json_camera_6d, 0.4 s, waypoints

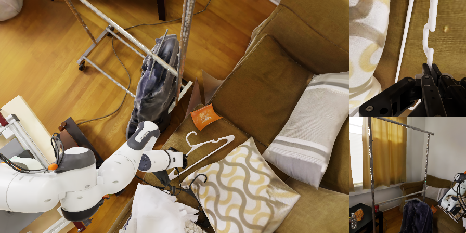R 50 200 1378, 51 5 86, -63 -66 41, 7. Camera 1524, 0 -11 -99
{"arm": {"position": [0.050, 0.200, 1.378], "rotation": [-0.589, 0.750, 0.301, -0.628, -0.660, 0.413], "gripper": 0.007}}

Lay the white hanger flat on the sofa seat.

{"arm": {"position": [0.036, 0.184, 1.425], "rotation": [-0.572, 0.805, 0.157, -0.765, -0.593, 0.251], "gripper": 0.000}}
